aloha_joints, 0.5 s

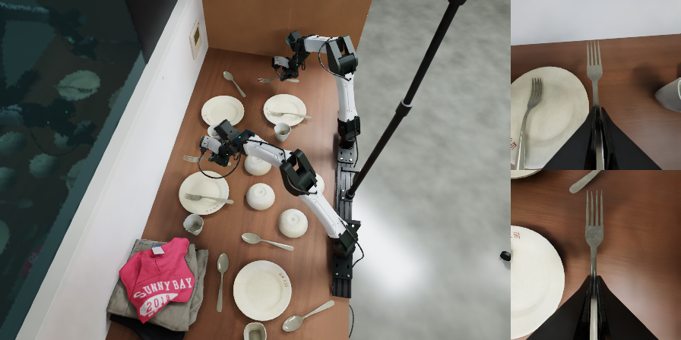R joints -53 119 88 -45 -23 -58, 324 -564 74, 45 6 -89, 15 -99 1, 10. L joints -33 145 127 -37 -20 -23, 554 -34 87, 64 0 -77, -3 -100 -2, 11. Camera 255 695 1252, 8 -52 -85, -99 -16 0
[-0.578, 2.533, 2.216, -0.654, -0.356, -0.407, 0.11, -0.930, 2.079, 1.543, -0.777, -0.406, -1.021, 0.10]

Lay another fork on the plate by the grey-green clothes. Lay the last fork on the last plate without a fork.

[-0.268, 2.243, 2.107, -0.827, -0.185, -0.144, 0.00, -0.500, 2.200, 1.797, -0.790, -0.214, -0.515, 0.00]
